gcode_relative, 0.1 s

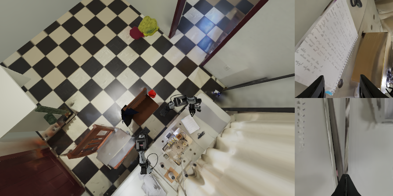R 279 -420 43, 36 0 -93, -9 -100 -3, 0. L 262 358 101, 65 -52 -56, 30 -50 81, 40. Camera 7 -146 1779, -16 16 -97, 71 70 0

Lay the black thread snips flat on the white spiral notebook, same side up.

T1 G91 G1 X0.3 Y-0.2 Z0.2
T2 G91 G1 X0.0 Y0.0 Z0.0 A0.0 B0.0 C0.0 S39.8
